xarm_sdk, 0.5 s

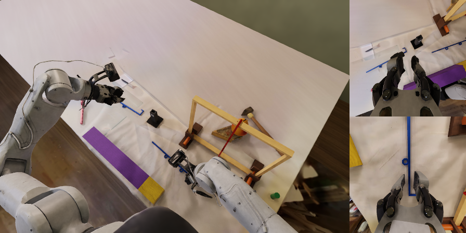R 372 103 17, 1 35 -94, 100 -2 0, 22. L 383 508 211, 66 -25 -71, -34 -94 1, 17. Camera 177 17 868, 38 33 -86, 66 -75 0
right.set_servo_cartesian([371.6, 103.0, 16.9, 180.0, -20.6, 89.1])
right.set_gripper_position(158)
left.set_servo_cartesian([382.7, 507.5, 210.7, 179.5, -44.7, -19.8])
left.set_gripper_position(119)

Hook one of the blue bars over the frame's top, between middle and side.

right.set_servo_cartesian([370.8, 101.6, 13.7, 180.0, -20.3, 89.2])
right.set_gripper_position(0)
left.set_gripper_position(162)
